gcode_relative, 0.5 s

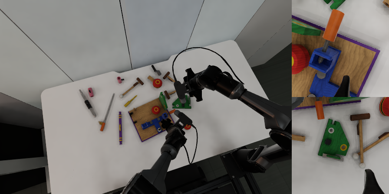R 386 -154 233, 26 1 -97, 96 2 26, 41. L 246 -50 74, 25 -20 -95, -85 -51 -11, 64. Camera 197 119 916, 29 -10 -95, -33 -94 0

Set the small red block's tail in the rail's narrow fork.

T1 G91 G1 X0.0 Y0.0 Z0.0 A0.0 B0.0 C0.0 S41.5
T2 G91 G1 X-9.3 Y-42.6 Z-8.5 A-1.0 B3.2 C1.4 S63.9
